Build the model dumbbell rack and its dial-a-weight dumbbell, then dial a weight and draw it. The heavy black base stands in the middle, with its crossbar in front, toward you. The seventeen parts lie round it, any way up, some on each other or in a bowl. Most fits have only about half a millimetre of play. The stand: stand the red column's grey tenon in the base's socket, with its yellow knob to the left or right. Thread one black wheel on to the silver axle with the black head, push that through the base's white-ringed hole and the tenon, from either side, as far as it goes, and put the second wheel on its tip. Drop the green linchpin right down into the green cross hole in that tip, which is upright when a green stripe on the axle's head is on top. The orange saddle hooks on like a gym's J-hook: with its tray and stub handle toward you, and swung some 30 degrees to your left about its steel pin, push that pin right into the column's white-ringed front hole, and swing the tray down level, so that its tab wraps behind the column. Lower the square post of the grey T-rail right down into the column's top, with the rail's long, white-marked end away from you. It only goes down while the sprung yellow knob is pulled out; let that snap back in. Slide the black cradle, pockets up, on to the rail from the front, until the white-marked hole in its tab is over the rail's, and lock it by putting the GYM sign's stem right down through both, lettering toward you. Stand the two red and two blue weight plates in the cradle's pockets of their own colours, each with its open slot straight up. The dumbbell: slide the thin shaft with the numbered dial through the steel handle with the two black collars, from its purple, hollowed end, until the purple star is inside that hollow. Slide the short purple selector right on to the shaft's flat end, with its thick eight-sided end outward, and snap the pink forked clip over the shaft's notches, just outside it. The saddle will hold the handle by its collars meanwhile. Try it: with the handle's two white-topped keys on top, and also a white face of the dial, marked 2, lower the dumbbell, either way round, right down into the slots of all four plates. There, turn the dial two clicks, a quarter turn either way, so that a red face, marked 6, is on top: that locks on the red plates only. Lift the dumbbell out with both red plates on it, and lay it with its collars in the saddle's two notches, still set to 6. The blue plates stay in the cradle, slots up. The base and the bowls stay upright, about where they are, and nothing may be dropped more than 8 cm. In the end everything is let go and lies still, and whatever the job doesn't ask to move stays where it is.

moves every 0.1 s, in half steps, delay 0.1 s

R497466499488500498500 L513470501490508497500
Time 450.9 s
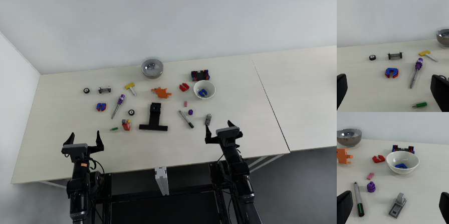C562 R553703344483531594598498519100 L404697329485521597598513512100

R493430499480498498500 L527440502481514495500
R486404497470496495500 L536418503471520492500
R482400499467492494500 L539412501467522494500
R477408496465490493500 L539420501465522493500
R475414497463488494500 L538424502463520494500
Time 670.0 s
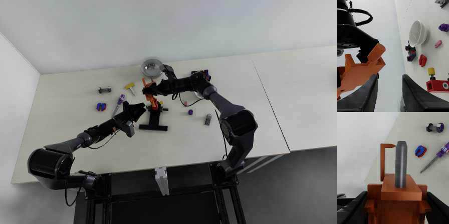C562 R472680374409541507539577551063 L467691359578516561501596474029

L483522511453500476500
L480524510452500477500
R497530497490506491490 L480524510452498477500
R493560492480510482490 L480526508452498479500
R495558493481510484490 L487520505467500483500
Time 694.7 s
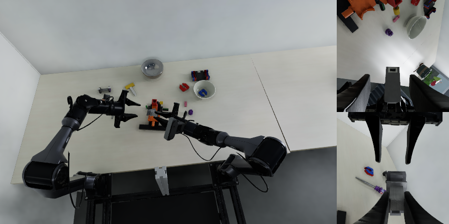C562 R482685347412514546526434570016 L462685352572562529528434570046

R499496503 L521468478500508489500
R499496503 L520470481501508491500
L520472481501508491500
L519472479499510492500
L517474482501508493500
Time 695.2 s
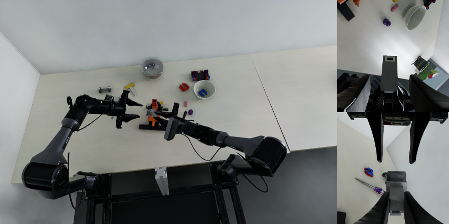C562 R482685346412514545526434570016 L465682350576559527526434571046

L513478484502508495500
L510480487503506497500
L508484488501506497500
L506484489501506497500
L506484489502506499500
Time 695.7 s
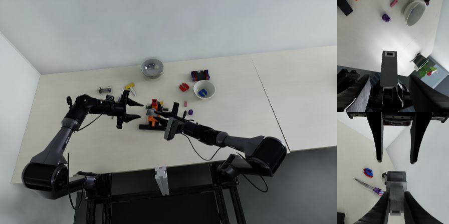C562 R482685347412513545526433570016 L466681349578558525526434571046

L505486491
L505490496
hold
hold
hold
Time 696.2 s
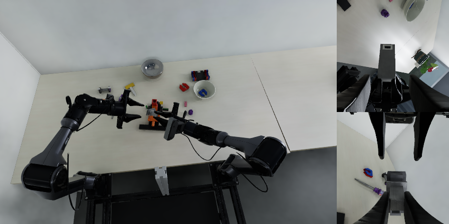C562 R482685347412513545526433570016 L467679348579557524527433570046

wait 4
L507510501502500499500
L515516505
L522522506
L523524510
L522526512
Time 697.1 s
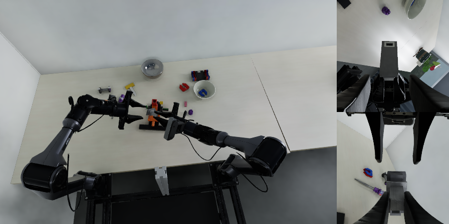C562 R482685347412513545526433570016 L469680347579557523528433568046

L521526513
L517524515
L514522514499496498500
L514522514
L513522512
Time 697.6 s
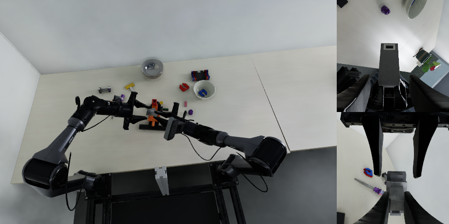C562 R482685347412513545526433570016 L473683348579556523528432568046

L513520512
L506516510
L504514509
L499512509
L499512507
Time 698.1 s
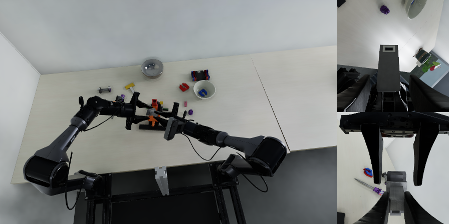C562 R482685347412513545526433570016 L475684349580556523528432568046

L499512507
L499512507
L499510507
L500506504
L499504503
hold
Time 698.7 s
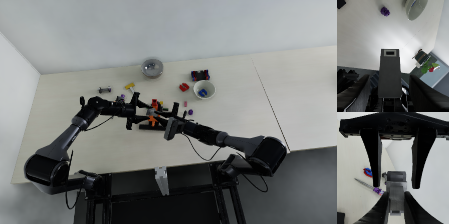C562 R482685347412513545526433570016 L475685349579556524527433569046

hold
L500500500500498500460
L500500500500498500460
L500498500500500500468
L500498500500500500475
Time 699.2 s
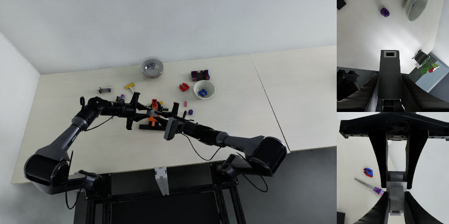C562 R482685347412513545526433570016 L475686350579556524527432569026

L500498500500500500475
L500498500500500500475
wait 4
R502500499500500500516
R502500499500500500516
R500500500500502500513
hold
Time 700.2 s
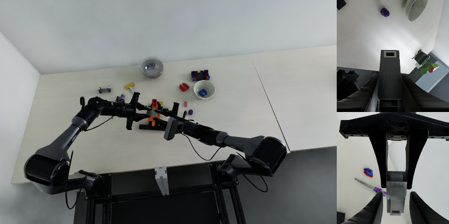C562 R482685347412513546526433570030 L475686350579556524527432569026

hold
hold
hold
hold
R517500493
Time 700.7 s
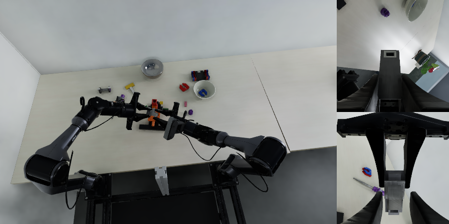C562 R482685347412513547527433570030 L475686350579556524527432569026

R533498486
R544498480
R547504477
R543504478
R540506477
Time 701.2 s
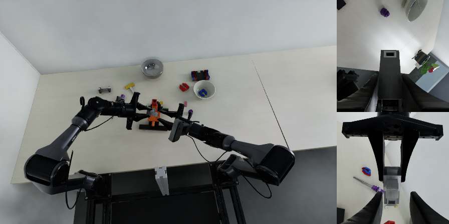C562 R488683344412512546527433569030 L475686350579556524527432569026

R526506485 L510502524516500502490
R516508491 L519506546533500506490
R515510526486512502494 L525510566546500511490
R521512556474526504494 L524512574549500514490
R525510576466534507500 L521512573548498517490
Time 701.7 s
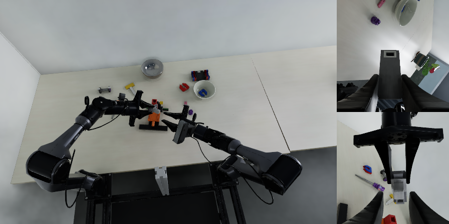C562 R492683344413513548529435570027 L478687356577555533530423557026

R527510586463538509500 L520514570547498520490
R530510585461538511500 L517514567546498522490
R531514580460538512500 L515516563545498525490
R531516576460538514500 L512518560544496527490
R532516573461538516500 L508520557543496530490
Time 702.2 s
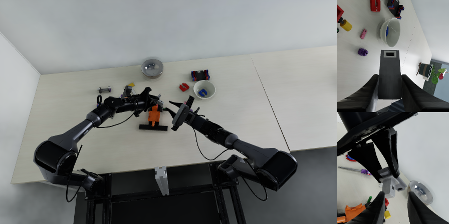C562 R497684361428522565553457573025 L482691370568552551545415528026

R534518568461536516500 L505522554539496532490
R535518564462536518500 L502522551538496534490
R532520558462534518500 L499522546535494538490
R532522556462534518500 L496524543536494539490
R532524552463534520500 L494524537532494541490
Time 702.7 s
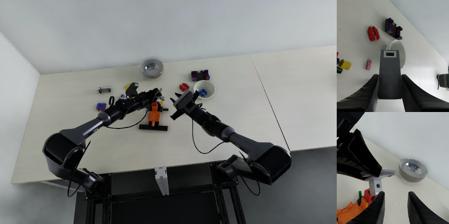C562 R503686372440532574572480567025 L483695378556552564562422510026

R531526548461534520500 L490524534531496544490
R528526542462532522500 L489524531530498546490
R527526539463530522500 L487522527525496546490
R520520527474522515500 L490516517517496532490
R515520522477520512500 L487516512515496531490
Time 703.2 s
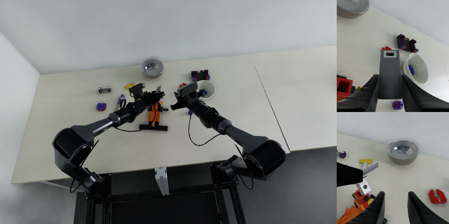C562 R508690380451543576585506552025 L482700384540552575581442497026

R515520520477518512500 L489514509513496527490
R515520520479518511500 L489514509512498530490
R513516516484512509500 L492510507509498522490
R512514514485514511500 L492510506509498522490
R511516515481514512500 L491510504509498522490
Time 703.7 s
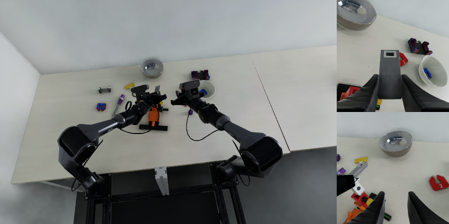C562 R510693383456550575590521539025 L480703386530552580590458493026

R511516517481514512500 L489512505509498527490
R511518515480514510500 L489512505509496527490
R511512511488510507500 L491508504505496517490
R507508508494506502500 L493506503504498509490
R507506506 L496502502
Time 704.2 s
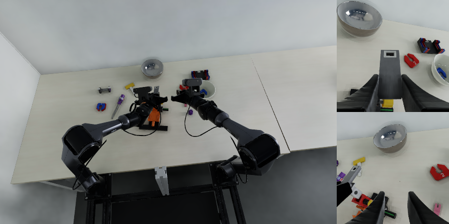C562 R510695384458554573590531530025 L479704386523552582595470492026

R507506506 L496502502
R505504507 L496502502
R505504507 L496502502
R504502505 L496502502
hold
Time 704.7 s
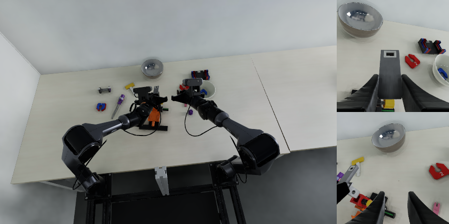C562 R511696385459555573591531529025 L479704387523552582595471492026

hold
R502508506488508507500 L493510499503498518490
R504516509476516516500 L488516498507498534490
R505524511466522523500 L483518496510498546490
R503530507461524527500 L481516495511496547490
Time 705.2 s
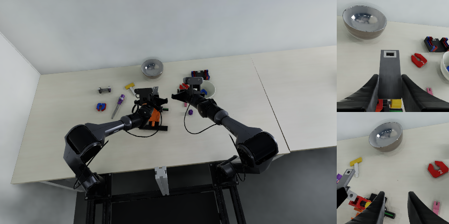C562 R512697386460558571591535523025 L478706386516552584598482492026

R500532504460524529500 L486518497506496530490
R496532502462524529500 L491522499503496514490
R494530500462524529500 L498516501
R491528499461522527500 L500508500
R490528496460522529500
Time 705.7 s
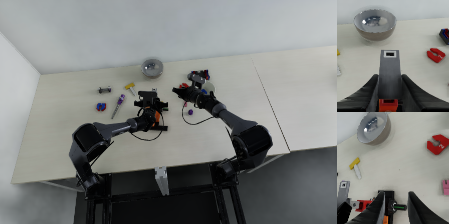C562 R511703388460568561583555493025 L476710386507550586600499493026

R487528495458522530500
R484526493458522530500
R482524492458522530500
R479524491459522532500
R478524489459522532500
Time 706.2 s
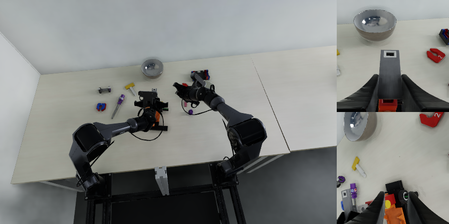C562 R509708389455574550570564468025 L476710386507550586600499493026

R476522488459520532500
R473520487458520530500
R473518487456520531500
R473518487456520531500
R472516485457518533500
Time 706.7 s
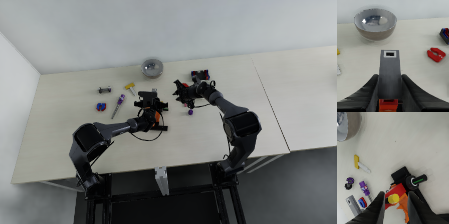C562 R505713388446576536549563439025 L476710386506550586600499493026

R470514484457518533500
R470512484457516533500
R469510487457516533500
R471510486455516532500
R471508486455516532500
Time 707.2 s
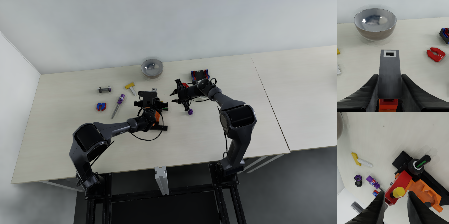C562 R501716387436573524530553421025 L476710386506550586600499493026

R472508485455518532500
R473506487457516533500
R474506489457516533500
R475504491457516533500
R481500491469512524500
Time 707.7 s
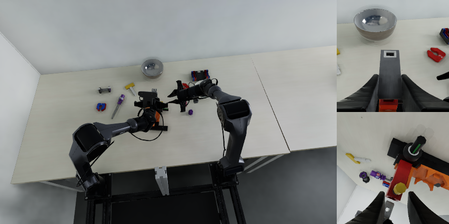C562 R497720386425565514511532406025 L476710386506550586600499493026

R483500490469510524500
R484500492467512524500
R485498491470510521500
R485500491469510524500
R486500493465512525500
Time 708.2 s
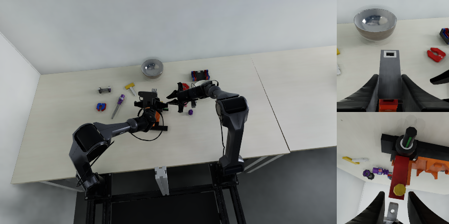C562 R495722386419557509500514401025 L476710386506550586600499493026

R486498493471510523500
R489494494480506515500
R491488493489502511500
R493488492494500507500
R493488492494500507500
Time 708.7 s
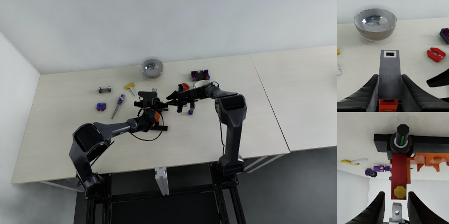C562 R494724386415552506494502400025 L476710386506550586600499493026

R494490492494500507500
R495492493496500506500
R498494494
R498498496
hold
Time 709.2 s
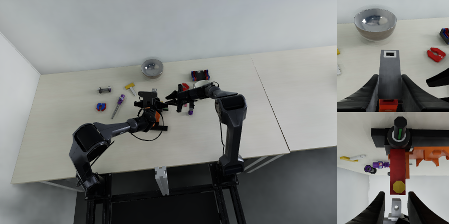C562 R493722386413549506494500400025 L476710386506550586600499493026

hold
R500502496
R501502497
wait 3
L499506498
L500510494501502502490
L500510496
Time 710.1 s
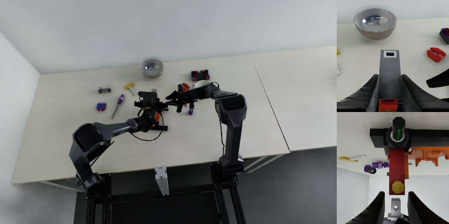C562 R493722385413549506493499400025 L476711386507550586600499493026

L501510497
L500508500
L498510501
L498512501
L498512501
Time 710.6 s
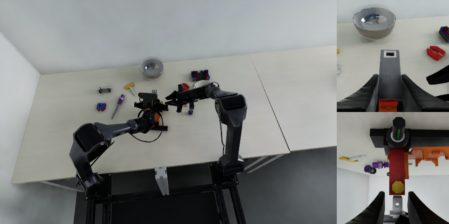C562 R493722385413549506493499400025 L476712385507550586600500492026

L498512501
L498508501
L498506501
L498506501
L498506501
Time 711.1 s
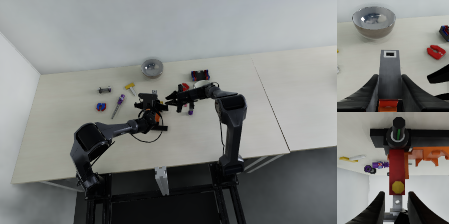C562 R493722385413549506493499400025 L476713385507550586600500492026

L498506501
L498504501
L498504501
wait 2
R488506498
R480510498504498498500
R475514497
R478516498
R480518499
R482518503
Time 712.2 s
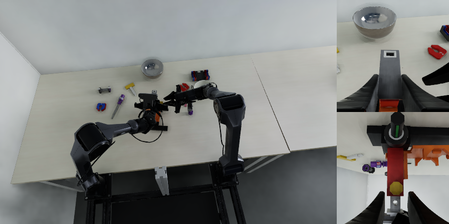C562 R490723385413548505494500400025 L476713385507550586600500492026

R482518503
R481518506
R479516507
R485512506
R489506509
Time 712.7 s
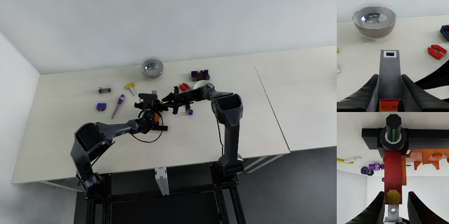C562 R487725384413549505494499400025 L476713385507550586600500492026

R493504509506500498500
R493504509
R493504509
R495504509
R497502508
R498502505
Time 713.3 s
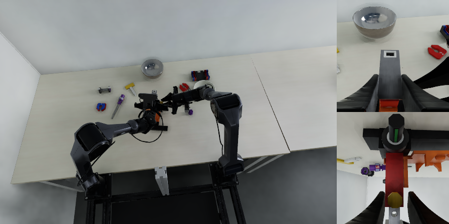C562 R487726385413549506494501400025 L476713385507550586600500492026

hold
hold
R500500500500500500484
R500498500500500500484
R500498500500500500491
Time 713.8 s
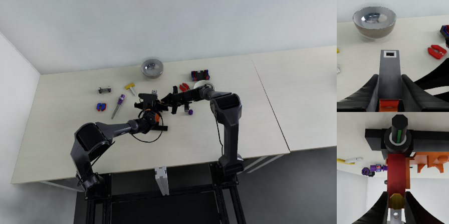C562 R486726385413550506494501400017 L476713385507550586600500492026

R500500500500500500494
R500500500500500500494
R500500500500500500494
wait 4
R507498501
R512498502501502502490
R511498500
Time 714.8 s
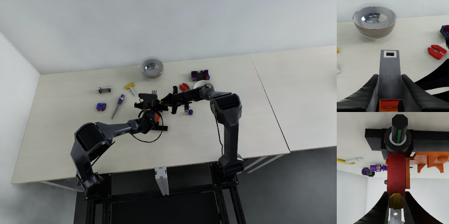C562 R486726385413550506494501400015 L476713385507550586600500492026

R514498498
R517498499
R517498499
R514498498
R514498498
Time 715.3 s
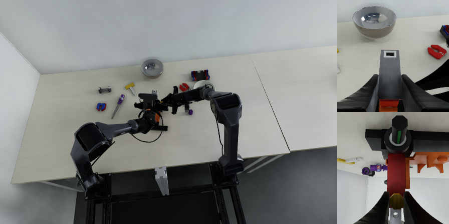C562 R487726385413549506494502400015 L476713385507550586600500492026

R513498499
R513498499
R511498500
R506498500
R504498500
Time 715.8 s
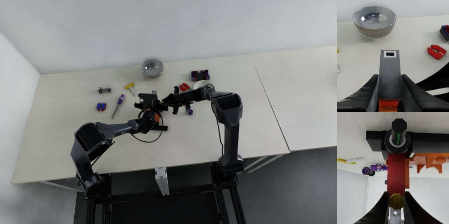C562 R488726385413549506494502400015 L476713385507550586600500492026

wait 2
L500506500
L500510500
L498516501
L498516501
L498516501
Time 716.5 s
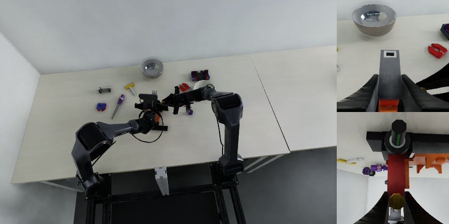C562 R488726385413549506494502400015 L476715386507550586600500492026

L498514501
L498514501
L498514501501498502490
L497516499
L497516499
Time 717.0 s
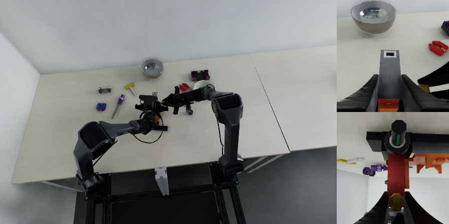C562 R489726385413549506493501400015 L476718386507551586600500492026

L496512500
L496508500
L497506499
L496506500
L496506500
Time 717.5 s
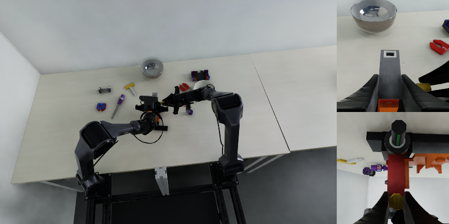C562 R489726385413549506493501400016 L476719386507550586600500492026

L497504499
L497504499
L497504499
L497504499
L497504499
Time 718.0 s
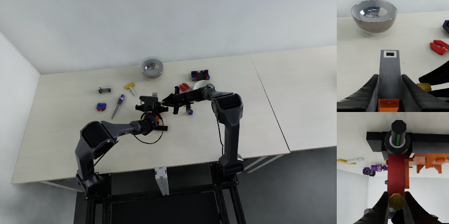C562 R489726385413549506493501400016 L476719386506550587600500492026

L497504499
L497504499
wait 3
R491500499 L500502500
R482502499 L500500500
R484502498499500498514 L500500500500500500514
R487500499499500498508 L500500500500500500509
R488500498500498500505 L502498499500500500507
R488504498 L507484506
R490506497 L510474509505502496500
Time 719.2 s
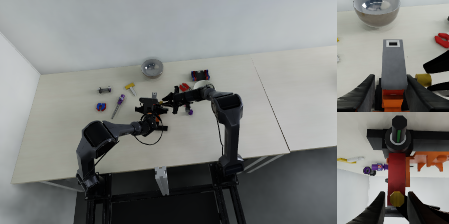C562 R488725385413549507493501400024 L474722384505552585600502493035

R490506497 L510474509505502496500
R490506497 L509476507505502496500
R492506497 L509478505
R497508497 L506486504
R514492498 L504476490
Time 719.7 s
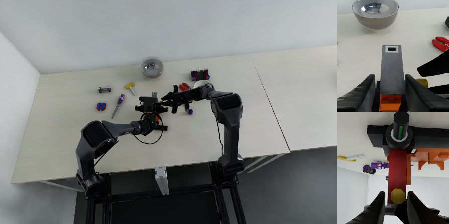C562 R487725385413549507494502400024 L475720385506551586600501493035

R530474499 L502466473
R538460497 L500458463
R542446496 L497462456
R535454490506496498500 L482460488508500503500
R527464487515490494500 L467454520519500503500
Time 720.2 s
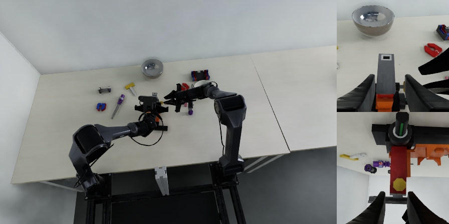C562 R492720386414550507494503400024 L477711381508549587600498492035

R522474485520484492500 L460448545528500504500
R518482486517486493500 L465458540525500503500
R520482490518486492500 L468452539527504502500
R522482491522484491500 L468444539529506501500
R523480493526482489500 L469438541533508502500
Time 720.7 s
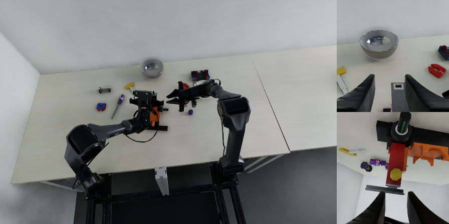C562 R495717384416554505502514401024 L471702389510536593599500490035

R527480498530480488500 L467430540535512501500
R530480500531478487500 L468426537538516502500
R527482502528480489500 L476438527531516502500
R530484505531478485521 L482436520533522502500
R535486505534476482521 L485434515534528503500
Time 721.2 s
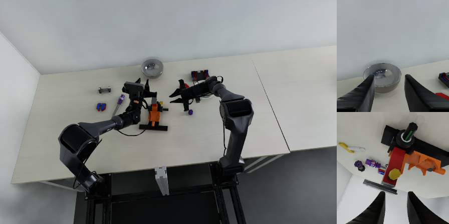C562 R500715384421561505517530406029 L465688397518515597598503481035

R541488511537472478512 L491438504532536504500
R544490519538470478500 L493444494529540508500
R547494524538470476500 L500466478521544509500
R549496525536470477500 L506482467515548511500
R552498531535470475500 L507506454505550513500
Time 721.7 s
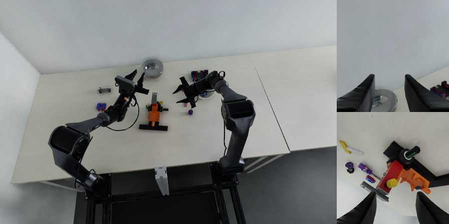C562 R507715387430571506540546421045 L462677398541498591590512459035

R553502534534470473500 L506522446498550516500
R555506540534470471500 L502542436488548518500
R559512543531470470500 L497556430482546518500
R558514547529472471500 L492566428475542519500
R559514549527474472500 L489570427473538518500
